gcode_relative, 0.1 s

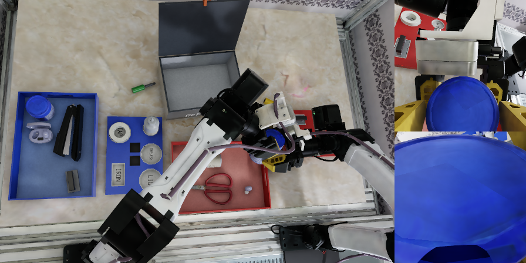R 249 -123 142, -5 95 -31, 92 -7 -38, 56. L 274 -117 209, -24 -82 -52, -92 2 38, 60. Camera 153 202 860, 20 -19 -96, -5 -98 19

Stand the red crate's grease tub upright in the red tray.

T1 G91 G1 X0.3 Y0.1 Z-0.1 A0.0 B0.0 C0.0 S15.5
T2 G91 G1 X-0.7 Y-0.3 Z0.0 A0.1 B0.2 C0.0 S18.8
